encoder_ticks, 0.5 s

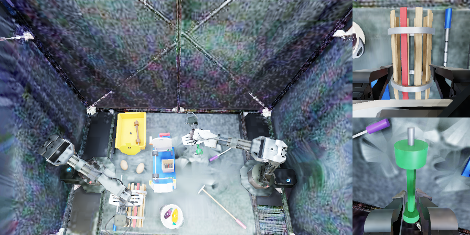R joints -19 9 4 -14 76 62, 170 -105 146, 23 -8 -97, -21 97 -13, 12. L joints -29 -15 30 -7 68 63, -157 224 150, -16 -2 -99, 1 100 -2, 61. Camera -225 -6 1236, 45 2 -89, 2 -100 -1
1833,2156,2093,1885,2918,2756,12,1713,1883,2394,1964,2822,2766,61

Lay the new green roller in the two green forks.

1929,2232,1930,1867,3049,2911,0,1713,1882,2394,1964,2822,2766,62
